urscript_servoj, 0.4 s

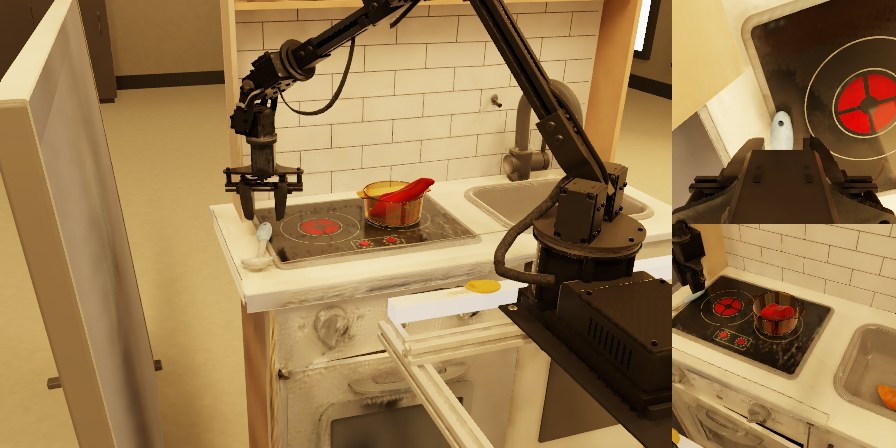R joints 37 38 -9 2 59 50, 326 242 109, 0 0 -100, -26 -97 0, 28. Camera -479 381 442, 88 -26 -40, -28 -96 1
servoj([0.6376, 0.6709, -0.1580, 0.0387, 1.0337, 0.8655])
rq_move(115)

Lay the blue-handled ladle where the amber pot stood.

servoj([0.6418, 0.7120, -0.1599, 0.0451, 0.9985, 0.8644])
rq_move(114)
